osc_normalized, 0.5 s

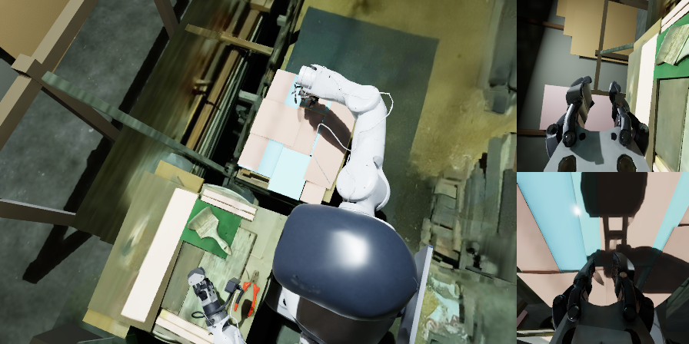R 237 -723 40, -6 -19 -98, -100 1 6, 31. L 387 161 240, 73 -69 0, -12 -13 -98, 29. Camera 214 18 1296, 9 -25 -96, -93 -36 0

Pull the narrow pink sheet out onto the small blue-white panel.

[0.045, -0.150, 0.502, -0.222, 0.009, 0.010, 0.47, 0.000, 0.000, 0.000, 0.000, 0.000, 0.000, 0.50]
